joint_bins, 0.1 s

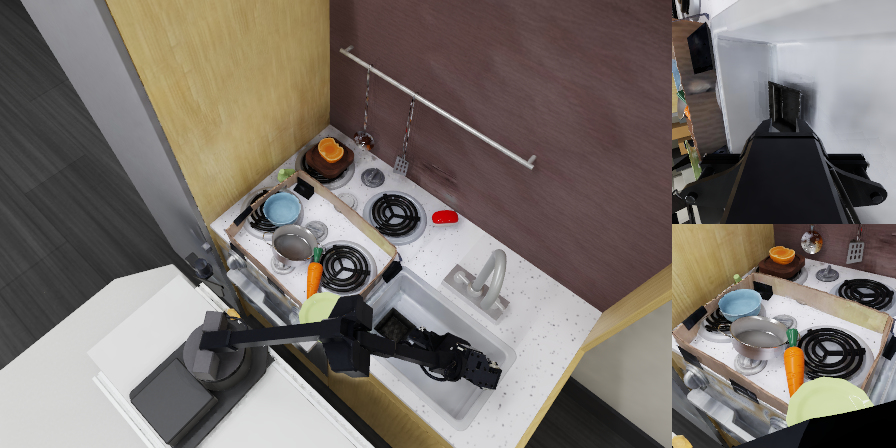R joints -54 59 -29 32 103 -58, 277 -239 50, 2 81 -58, 0 -58 -81, 22. Camera -37 -301 946, 38 34 -86, 67 -75 1

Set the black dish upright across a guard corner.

129 127 129 128 128 127 91
